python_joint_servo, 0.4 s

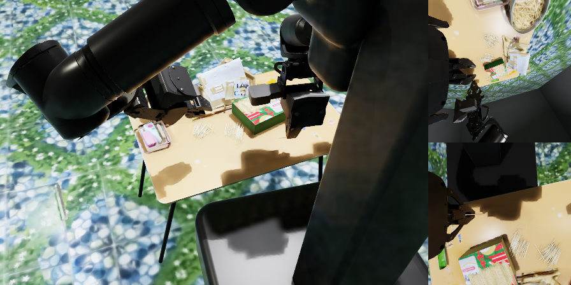R joints -47 -19 97 -99 -79 74 -30, 209 -32 65, -1 1 -100, 98 -19 -1, 1. L joints 4 64 -33 -101 87 39 -24, 293 193 159, 17 -82 -54, -26 -57 78, 16. Camera -457 447 835, 66 -25 -71, -36 -93 0
right.servo_j([-0.825, -0.331, 1.700, -1.724, -1.380, 1.291, -0.532])
right.gripper.move(0.001)
left.servo_j([0.078, 1.124, -0.571, -1.765, 1.519, 0.685, -0.417])
left.gripper.move(0.016)

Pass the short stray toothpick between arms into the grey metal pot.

right.servo_j([-0.837, -0.349, 1.696, -1.732, -1.402, 1.268, -0.541])
left.gripper.move(0.017)
